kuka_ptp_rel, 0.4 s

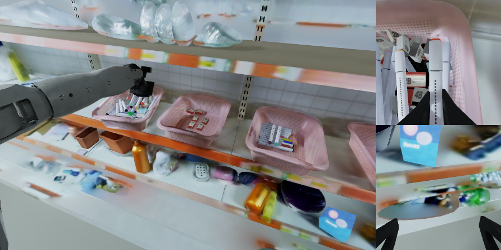R joints 5 -8 1 97 0 -40 -1, 600 -278 -201, 79 -8 -61, 1 -99 14, 89. L joints 75 78 -80 -75 107 40 -29, 681 714 121, 59 31 -74, 42 -91 -5, 13. Torso joints -43. Base. Head 33 36. Camera 112 80 546, 66 46 -59, 57 -82 1

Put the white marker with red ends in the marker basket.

R: GRIP(89.2)
L: PTP_REL {A1 -1.09, A2 7.54, A3 0.02, A4 -15.63, A5 4.12, A6 -5.97, A7 -7.21}
L: GRIP(0.0)
SET_base({forward 0.0, left 0.0, turn_left 0.23})
